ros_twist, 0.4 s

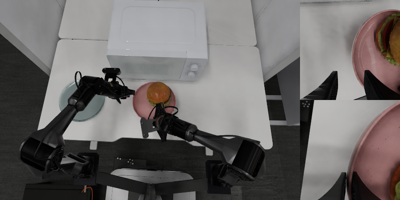R 202 -18 120, 24 14 -96, 95 19 26, 6. L 305 138 191, 19 -33 -92, -13 -94 31, 33. Camera 14 4 1000, 31 2 -95, 5 -100 -1

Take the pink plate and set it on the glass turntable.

right_twist: {linear: {x: 0.002, y: 0.001, z: 0.000}, angular: {x: -0.01, y: 0.01, z: -0.01}}
right_gripper: {position: 0.000}
left_twist: {linear: {x: 0.000, y: 0.000, z: 0.000}, angular: {x: 0.00, y: 0.00, z: 0.00}}
left_gripper: {position: 0.032}
